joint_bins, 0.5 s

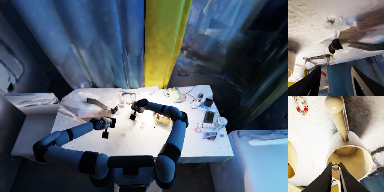R joints -75 21 -86 -80 -26 -3 -59, 495 -26 112, 23 -6 -97, 45 89 5, 11. L joints -77 72 -92 -127 -77 -23 -46, 378 191 170, 52 8 -85, 13 98 17, 44. Camera -138 -41 1267, 55 -2 -83, -2 -100 1

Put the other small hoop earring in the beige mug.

142 111 133 157 113 122 134 0 128 128 128 128 128 128 128 128
